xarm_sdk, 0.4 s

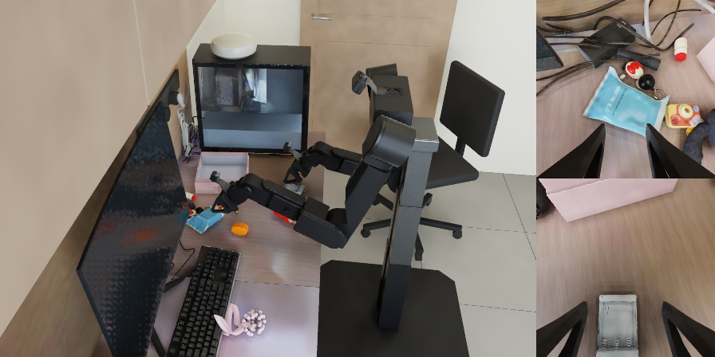R 316 -150 56, 62 -14 -77, -23 -97 0, 73. L 545 113 84, 71 -14 -69, -18 -98 1, 39. Camera 169 1561 1217, 11 -82 -56, -99 -13 0
right.set_servo_cartesian([316.0, -150.1, 56.4, -180.0, -39.8, -13.1])
right.set_gripper_position(619)
left.set_servo_cartesian([544.5, 112.7, 84.4, 178.8, -46.6, -9.4])
left.set_gripper_position(331)

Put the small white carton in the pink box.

right.set_servo_cartesian([312.8, -141.0, 61.1, -180.1, -40.2, -12.0])
right.set_gripper_position(631)
left.set_servo_cartesian([589.9, 61.6, 88.7, 179.4, -44.0, -14.1])
left.set_gripper_position(327)
